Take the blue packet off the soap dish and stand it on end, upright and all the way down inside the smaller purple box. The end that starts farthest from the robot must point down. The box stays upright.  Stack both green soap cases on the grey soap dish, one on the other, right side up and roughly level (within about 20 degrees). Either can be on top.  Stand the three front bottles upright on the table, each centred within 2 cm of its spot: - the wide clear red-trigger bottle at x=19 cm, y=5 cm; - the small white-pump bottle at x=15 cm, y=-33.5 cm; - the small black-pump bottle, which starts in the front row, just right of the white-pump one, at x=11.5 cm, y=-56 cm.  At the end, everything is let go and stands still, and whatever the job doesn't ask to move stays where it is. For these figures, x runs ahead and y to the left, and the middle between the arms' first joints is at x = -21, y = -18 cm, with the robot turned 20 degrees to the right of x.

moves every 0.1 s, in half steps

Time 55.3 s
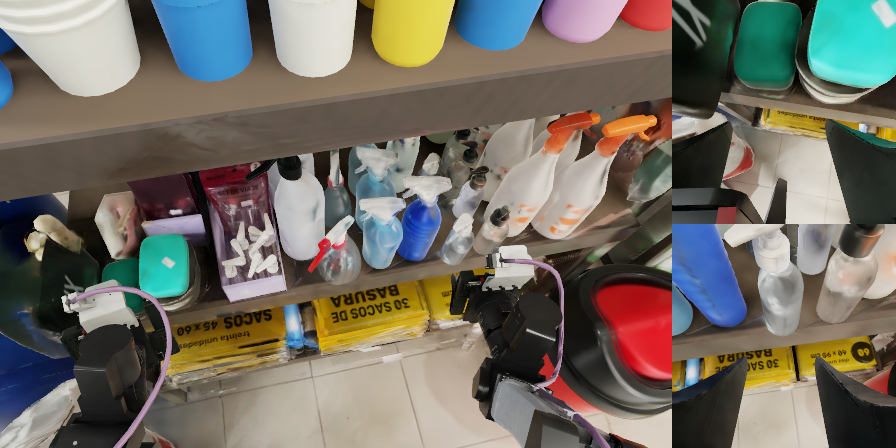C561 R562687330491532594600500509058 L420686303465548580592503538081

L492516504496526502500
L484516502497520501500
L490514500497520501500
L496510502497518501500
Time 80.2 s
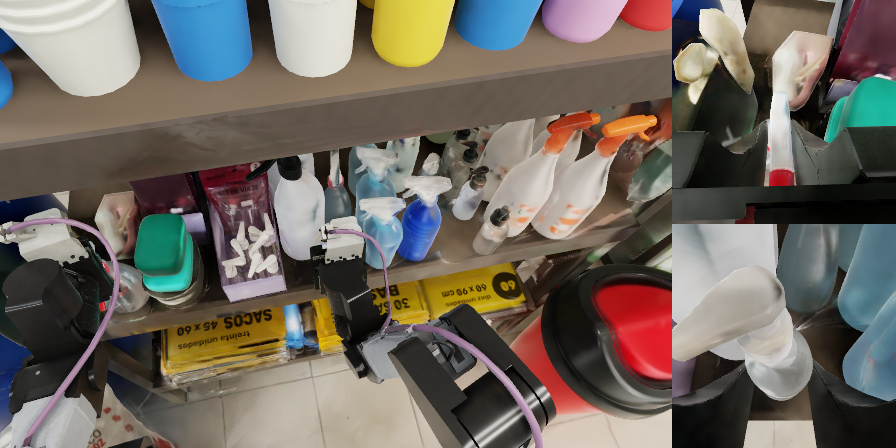C561 R500693344480532593598499522042 L406663323462534586591499541019

L497496501
L497496501
L498496499
L498496499
hold
L500496500
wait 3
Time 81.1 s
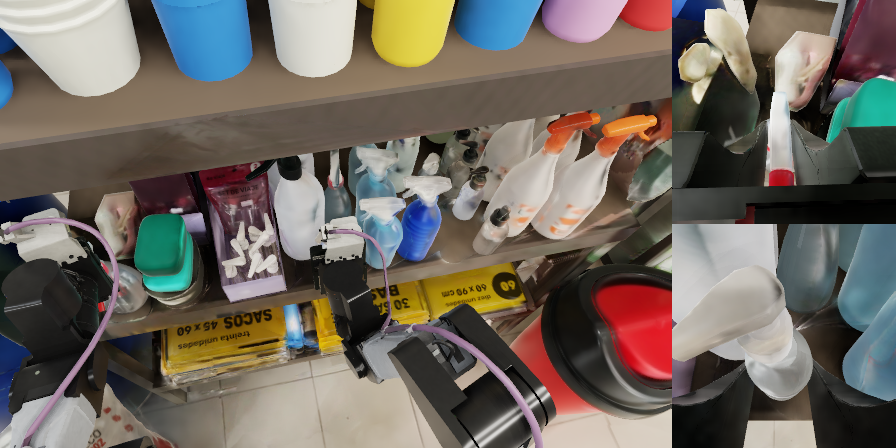C561 R500693344480532593598499522042 L405663323461534586591499541019

L502496501
R500500500500500500520 L502496501502502501529
R500500500500500500520 L502496501502502501529
R500500500500500500518 L502498501502502501524
hold
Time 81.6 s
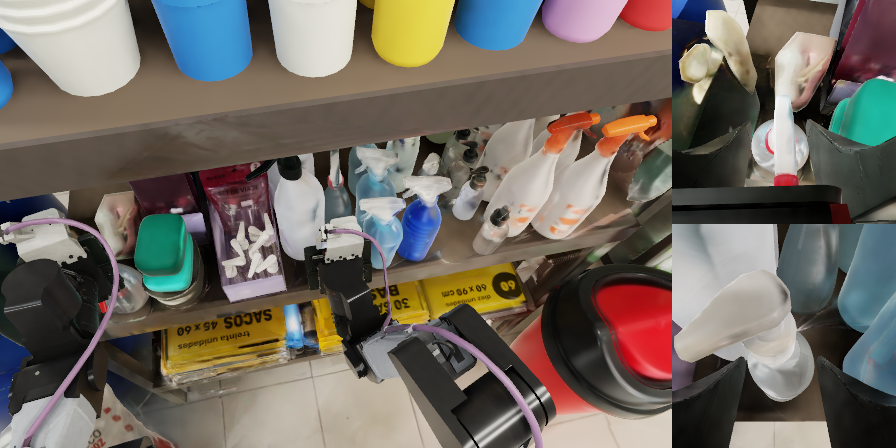C561 R500693344480531593598499522061 L405663323461533586591499541047

hold
hold
hold
R507498468 L511502476
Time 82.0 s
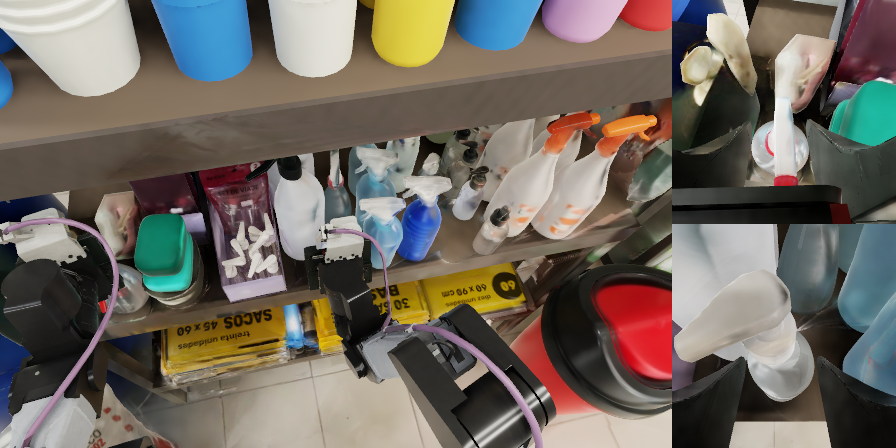C561 R500693344480531593598499522061 L405662323461532586591499541047

R514494440 L521502454498500499500
R519492429 L524508446
R516482419 L528522444492500497500
R518478413 L533540438486500495500
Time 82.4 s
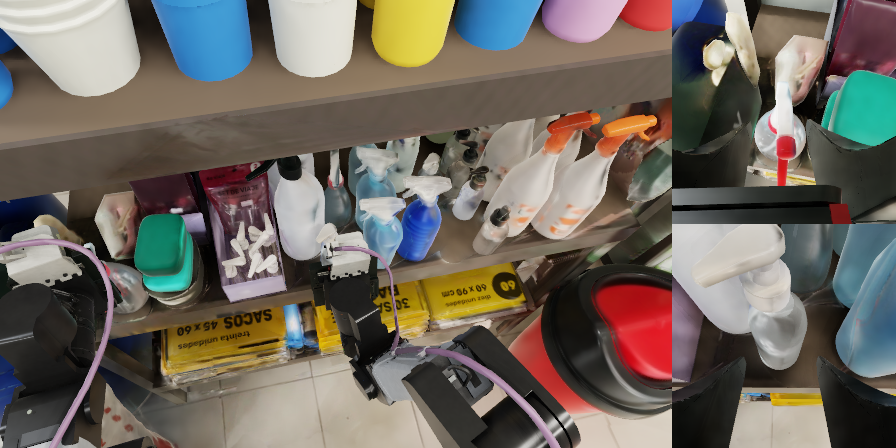C561 R503692335479532592597498523061 L409658315462530587591499540047

R519486419 L528542444487498494500
R544490438 L526536440491496496500
R570498453498506499500 L528536434489496495500
R566504463497506498500 L520534446491496496500
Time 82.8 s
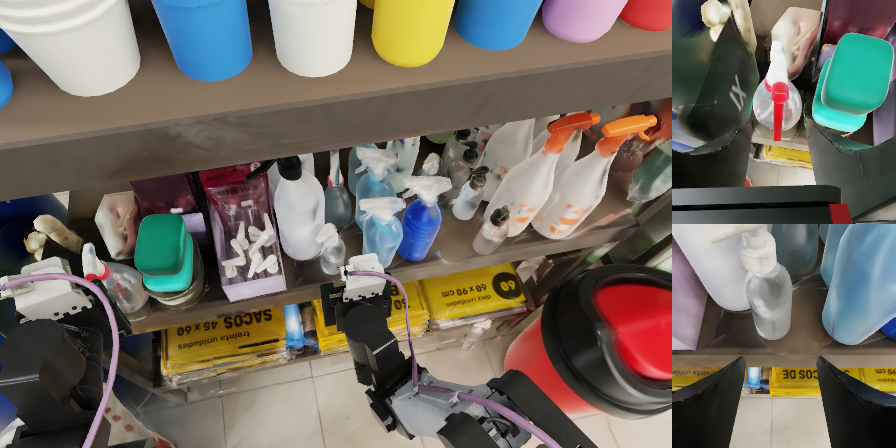C561 R509688327480530593598499521061 L415658304463532587592499539047

R572504476 L515528452493494496500
R576508484497500498500 L519528450491494496500
R587510486497500498500 L523524445492494494500
R581512485496496499500 L507512464497492498500
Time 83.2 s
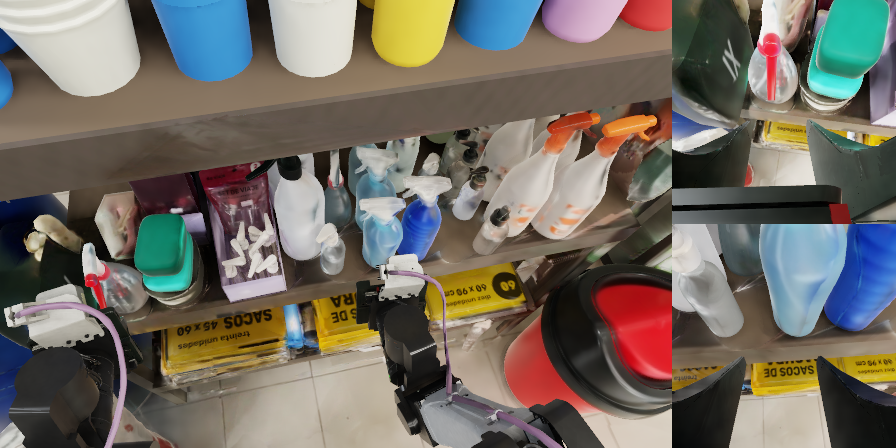C561 R524688327486529595599499514061 L420662296465537586593500537047

R576510484496494499500 L492498483501490498500
R572508483496492499500 L490496493501490498500
R566510484494490498500 L496502495
R565512486494488498500 L496504495
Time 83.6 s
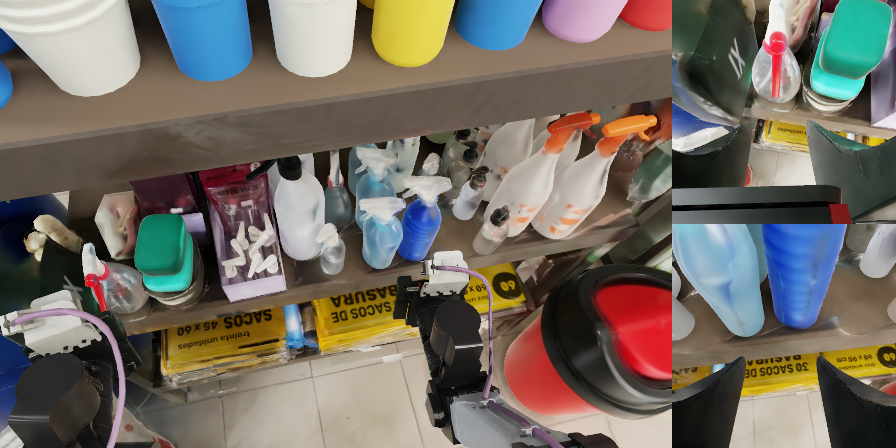C561 R540687329490530595599500510061 L419662295463535586592499540047

R561512488497488498500 L496504495
R558510493498488499500 L498502496
R556508499497488501500
R556508507497488501500
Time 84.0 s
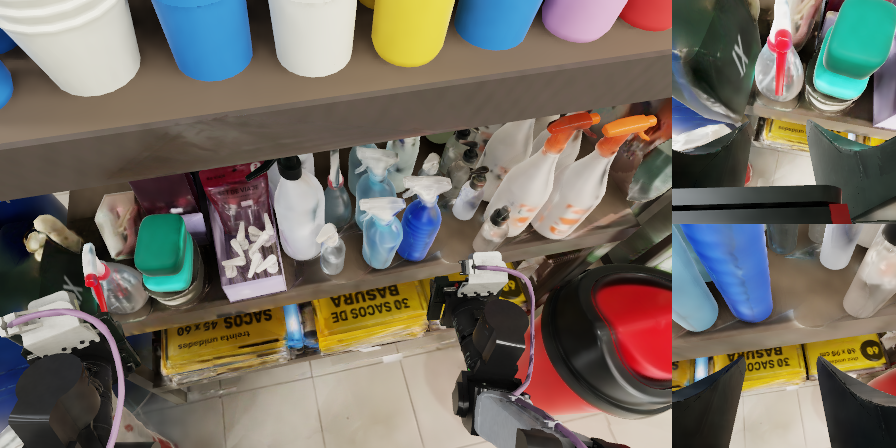C561 R555689329492531595600500508061 L418662295461536585591499542047

R557496519500488500500
R558494522500490500500
R553496521500490500500
R530498513500490500500
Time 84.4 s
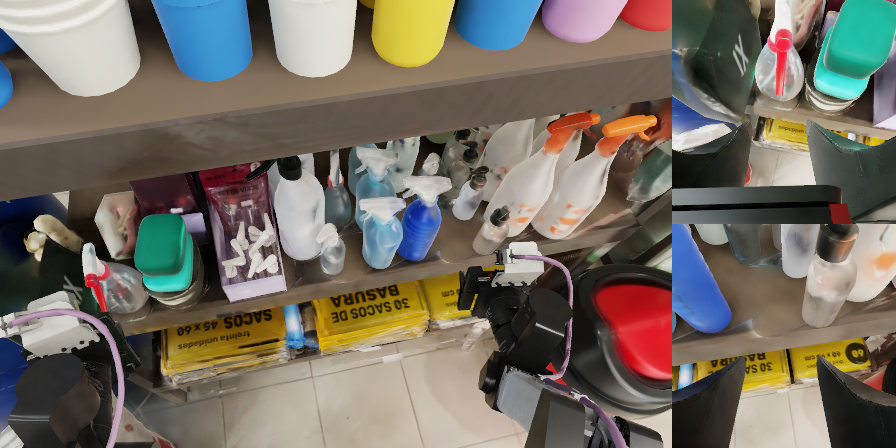C561 R567688333493531595600500507061 L418662295461536585591499542047

R522500510500490500500
R520500509499492502500
R525500510499494502500
R519500508499494502500
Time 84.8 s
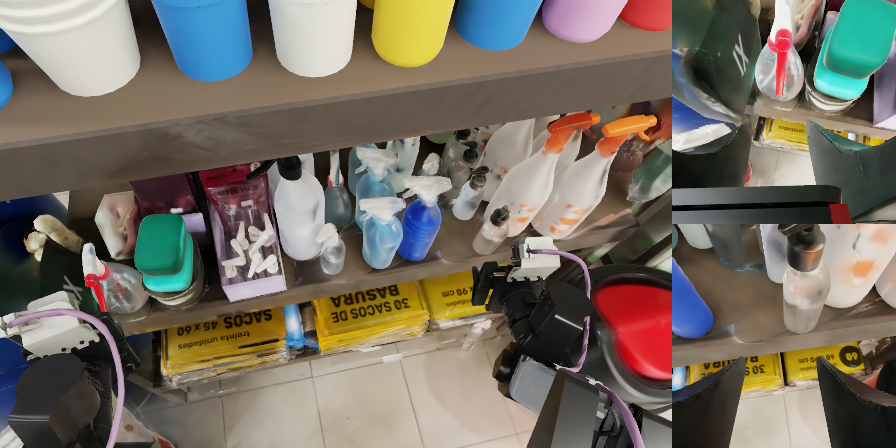C561 R573687335493531595600500508061 L418662295461536585591499542047

R513500506499494502500
R509502504
R508502503
R508502503
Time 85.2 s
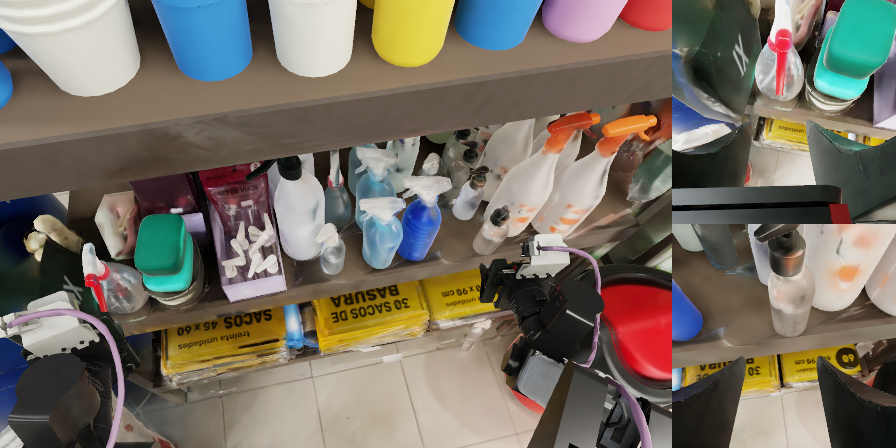C561 R576687336492530595600500508061 L418662295461536585591499542047

R508502503
R508502503
hold
R496504499
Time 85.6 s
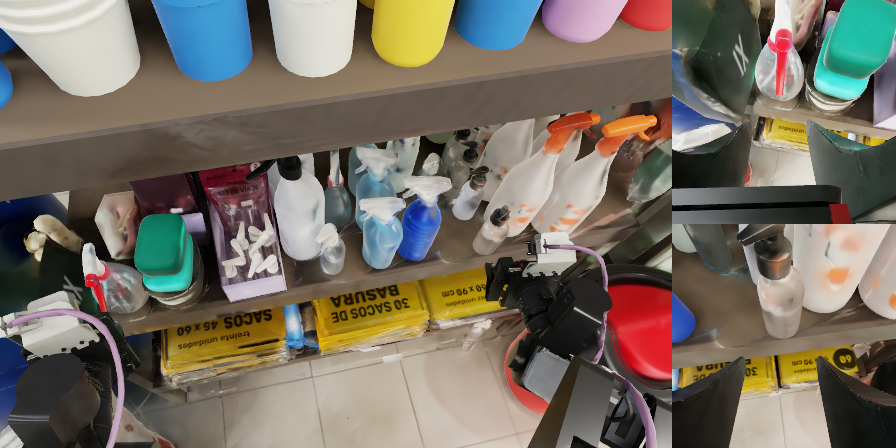C561 R578687337492530595600500509061 L418662295461536585591499542047

R494504498
R494504498
R494502498
R494502498
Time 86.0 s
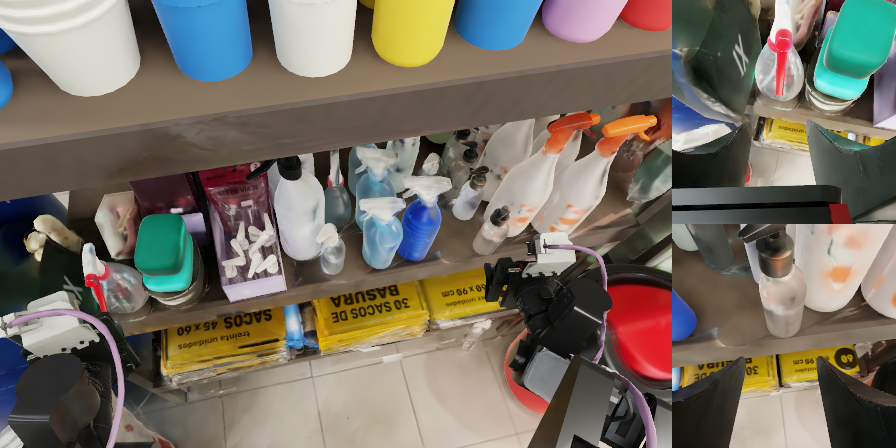C561 R578687337491531595600500509061 L418662295461536585591499542047

R496500499
hold
hold
hold
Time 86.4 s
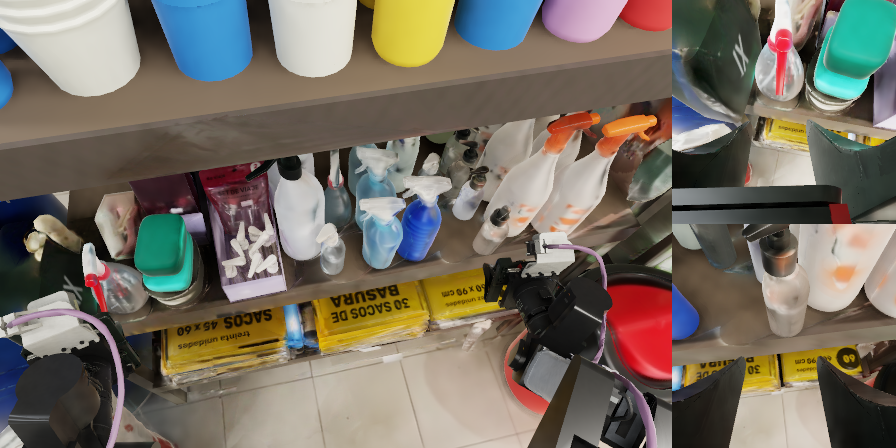C561 R577688337490531594599501511061 L418662295461536585591499542047

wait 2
R500508529
R501516552
R502520550
R493520546
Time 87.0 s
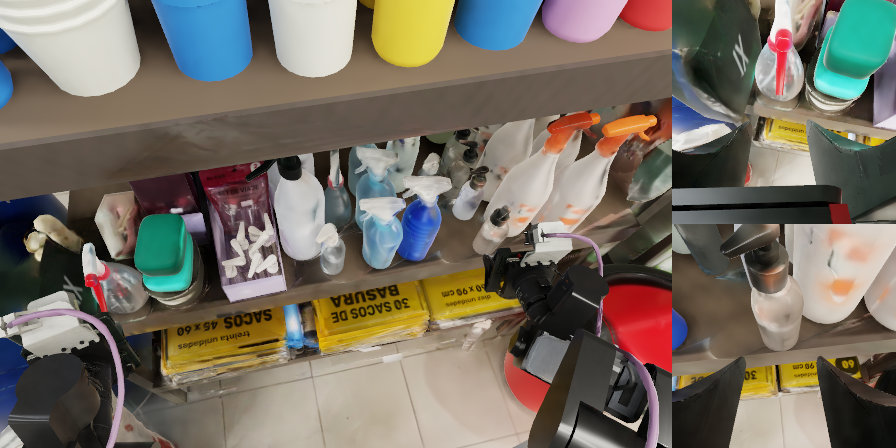C561 R579690343489531594599500512061 L418662295461536585591499542047

R492516543
R494514544
R494512530499506502500
R495510525499506502500
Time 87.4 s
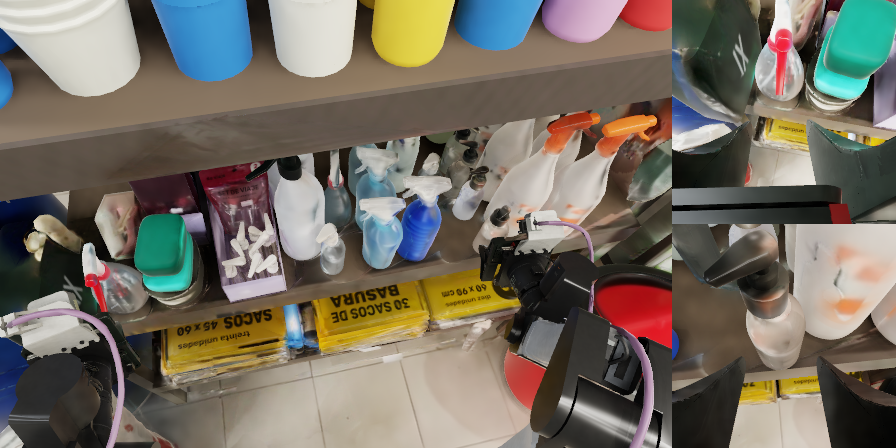C561 R578692348488531594599500512061 L418662295461536585591499542047

R493508524499506502500
R495510525
R494510523
R493510522
